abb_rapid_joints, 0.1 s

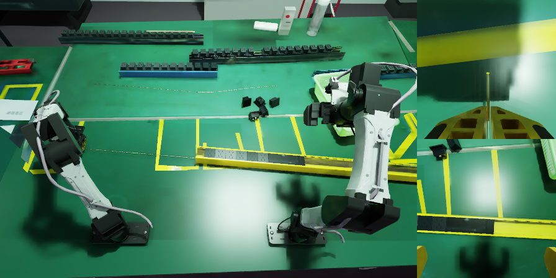R joints -13 77 99 -84 -5 -10, 277 -362 314, 48 -3 -88, -4 -100 1, 94. L joints 34 124 93 -58 1 -51, 342 540 26, 1 1 -100, 100 -9 1, 2. Camera -187 7 907, 55 -1 -84, 0 -100 1
T_ROB_R: MoveAbsJ [-13.4,77.2,98.8,-83.5,-4.6,-10.0], vmax, fine, tool0;
T_ROB_R: g_MoveTo 94.0;
T_ROB_L: MoveAbsJ [34.0,124.0,93.1,-58.5,0.7,-50.8], vmax, fine, tool0;
T_ROB_L: g_MoveTo 1.7;

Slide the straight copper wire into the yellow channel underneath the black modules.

T_ROB_L: MoveAbsJ [26.0,116.9,80.6,-54.4,-0.1,-59.9], vmax, fine, tool0;
T_ROB_L: g_MoveTo 0.0;
